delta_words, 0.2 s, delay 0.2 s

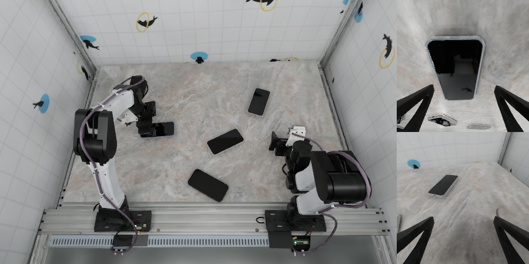R 299 888 478, 3 36 93, 100 7 -6, 93. L -236 909 555, 21 98 8, -5 -7 100, 93. Camera 951, -4 87 49, 100 5 0

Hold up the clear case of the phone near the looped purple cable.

R right 0 L right 1 down 19 near 5 tipnear 2 cw 1
